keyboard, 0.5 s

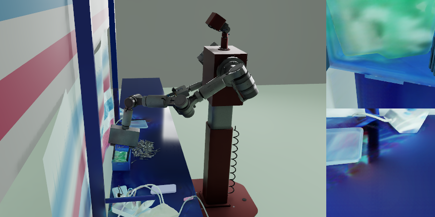R 17 722 2176, -92 37 -9, -9 3 100, 74. L -216 800 1470, -19 98 -1, 98 19 7, 62. Camera 866, 0 34 94, 100 0 0

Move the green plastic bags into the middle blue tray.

L> a1 f3 s1 x1
